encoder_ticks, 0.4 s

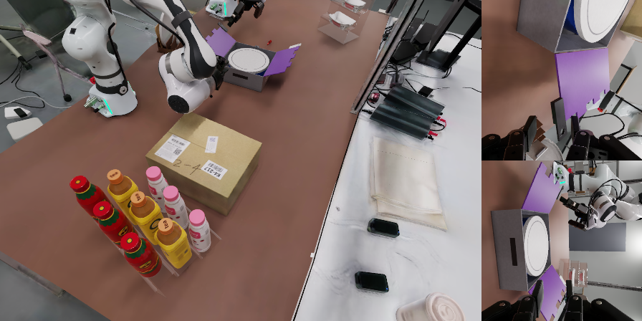R joints 21 9 -28 -140 77 91 121, 422 -313 231, -9 97 -20, -1 20 98, 30. L joints 61 40 -99 -162 -75 160 27, 209 145 160, -25 -84 -49, 35 -55 76, 41. Camera 846 -1122 841, -22 55 -80, 90 44 6
2284,2149,1727,449,2922,3082,3425,30,2747,2499,923,203,1190,3869,2352,41

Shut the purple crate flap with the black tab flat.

2284,2149,1727,449,2922,3082,3425,30,2692,2538,974,208,1107,3905,2406,41
